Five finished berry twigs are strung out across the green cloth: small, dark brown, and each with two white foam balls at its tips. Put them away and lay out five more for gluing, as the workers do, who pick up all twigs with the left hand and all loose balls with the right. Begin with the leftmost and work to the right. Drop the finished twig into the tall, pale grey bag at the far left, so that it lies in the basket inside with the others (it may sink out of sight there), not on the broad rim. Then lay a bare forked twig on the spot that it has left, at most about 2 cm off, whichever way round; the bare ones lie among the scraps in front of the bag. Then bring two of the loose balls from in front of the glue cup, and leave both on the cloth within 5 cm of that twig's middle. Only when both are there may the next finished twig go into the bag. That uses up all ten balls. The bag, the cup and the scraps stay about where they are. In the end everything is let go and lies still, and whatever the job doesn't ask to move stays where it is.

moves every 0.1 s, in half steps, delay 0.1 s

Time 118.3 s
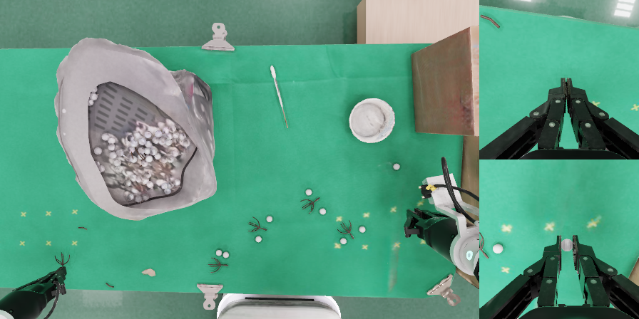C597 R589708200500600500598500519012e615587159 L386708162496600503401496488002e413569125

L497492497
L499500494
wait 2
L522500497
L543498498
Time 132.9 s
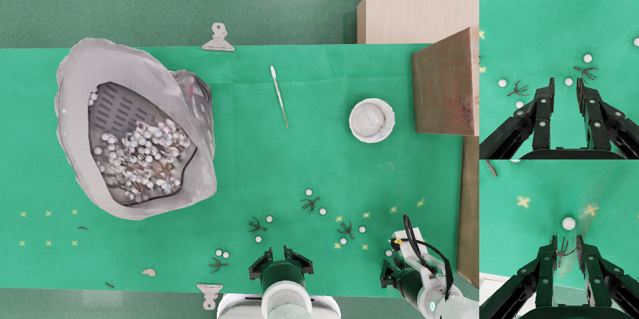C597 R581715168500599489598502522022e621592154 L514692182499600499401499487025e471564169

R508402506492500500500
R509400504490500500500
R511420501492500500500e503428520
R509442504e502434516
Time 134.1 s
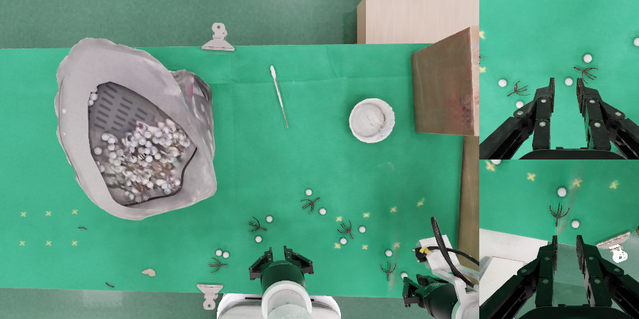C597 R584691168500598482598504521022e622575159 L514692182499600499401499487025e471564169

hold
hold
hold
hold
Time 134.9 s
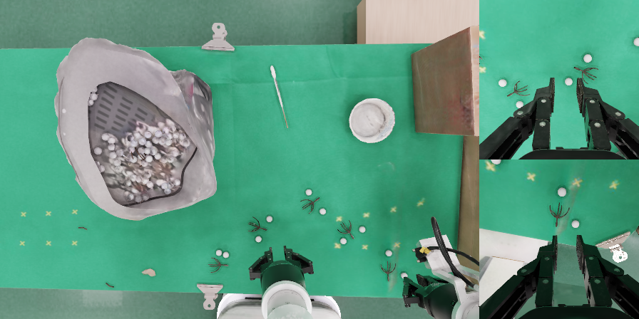C597 R584691168500598482598504521022e622575159 L514692182499600499401499487025e471564169

done
